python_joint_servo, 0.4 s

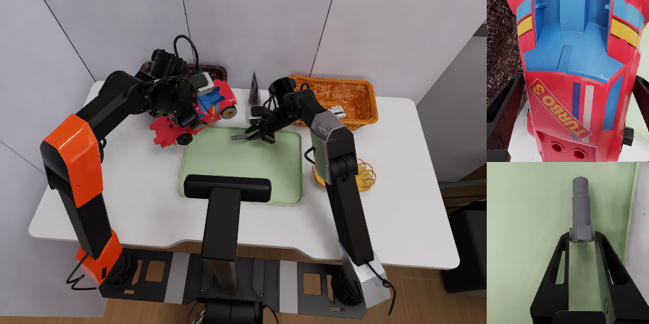R joints 25 142 -127 51 41 -70, 416 -14 40, -4 71 -70, 98 17 12, 20. L joints -29 107 -109 52 0 33, 379 127 201, 52 -31 -80, -79 -54 -30, 90. Camera -109 -34 799, 49 3 -87, 8 -100 1
right.servo_j([0.437, 2.486, -2.210, 0.897, 0.711, -1.213])
right.gripper.move(0.020)
left.servo_j([-0.513, 1.860, -1.904, 0.899, 0.000, 0.572])
left.gripper.move(0.090)

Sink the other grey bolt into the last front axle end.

right.servo_j([0.432, 2.464, -2.210, 0.904, 0.712, -1.214])
right.gripper.move(0.006)
left.gripper.move(0.050)
